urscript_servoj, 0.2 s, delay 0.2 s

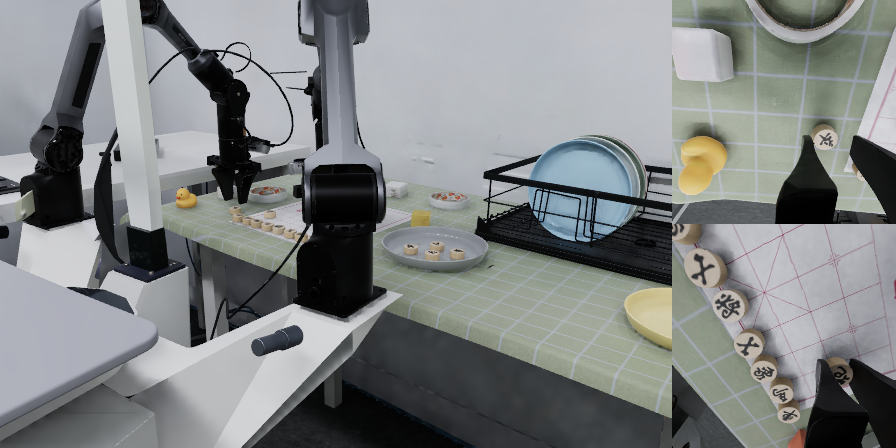R joints 39 126 -82 -2 49 -20, 328 -53 26, 0 0 -100, 84 -54 0, 24. L joints -13 114 -65 0 43 -15, 340 209 38, 0 0 -100, -5 -100 0, 37. Camera -567 -676 372, 79 54 -30, 57 -82 0
servoj([0.6756, 2.1947, -1.4302, -0.0278, 0.8579, -0.3417]) # right
rq_move(195) # right
servoj([-0.2200, 1.9939, -1.1273, -0.0085, 0.7498, -0.2620]) # left
rq_move(159) # left

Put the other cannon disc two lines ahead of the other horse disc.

servoj([0.6735, 2.1986, -1.4066, -0.0282, 0.8324, -0.3434]) # right
rq_move(213) # right
servoj([-0.2186, 2.0096, -1.1060, -0.0178, 0.7162, -0.2631]) # left
rq_move(157) # left
